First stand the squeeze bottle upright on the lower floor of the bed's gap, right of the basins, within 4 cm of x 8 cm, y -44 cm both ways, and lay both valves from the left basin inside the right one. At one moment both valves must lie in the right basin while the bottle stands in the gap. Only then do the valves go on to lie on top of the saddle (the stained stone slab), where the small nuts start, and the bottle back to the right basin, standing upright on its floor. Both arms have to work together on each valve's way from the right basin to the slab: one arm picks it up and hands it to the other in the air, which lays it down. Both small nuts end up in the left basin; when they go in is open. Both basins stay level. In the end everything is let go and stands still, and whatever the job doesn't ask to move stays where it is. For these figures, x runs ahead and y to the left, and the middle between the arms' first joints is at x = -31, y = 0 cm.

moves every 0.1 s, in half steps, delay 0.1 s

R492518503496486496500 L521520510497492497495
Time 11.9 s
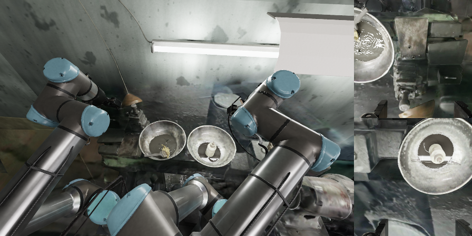C547 R577623369508587549400505507087 L421626380503589546400499508088

R484534504491472494500 L543540517491482494495
R469566509483446489490 L579576533484468490487
R458592512477424483490 L611606544480456486487
R448614513472406480483 L635628554476446482483
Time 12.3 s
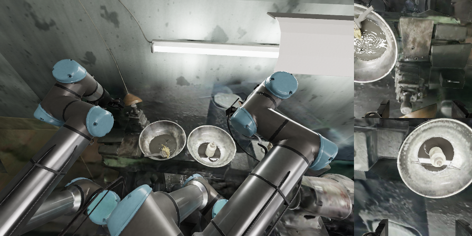C547 R575626369505588547400507496087 L425630382502590543400502502083

R441628515469394478483 L649642560473440482483
R438634515466388475481 L656650561472436480482
R438638515466384475486 L660654563472434480483
R442630513464384473483 L659660558469430478480
